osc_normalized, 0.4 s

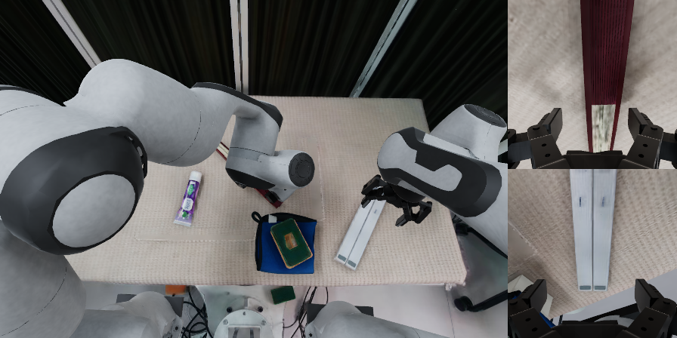R 284 -332 138, -30 17 -94, -47 -88 0, 85. L 429 13 29, 33 36 -87, -74 68 0, 64. Camera 106 -10 857, 36 1 -93, 5 -100 1

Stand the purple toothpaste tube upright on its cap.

[0.000, 0.000, 0.000, 0.000, 0.000, 0.000, -1.00, 0.047, 0.234, 0.581, -0.176, 0.067, 0.265, -0.51]
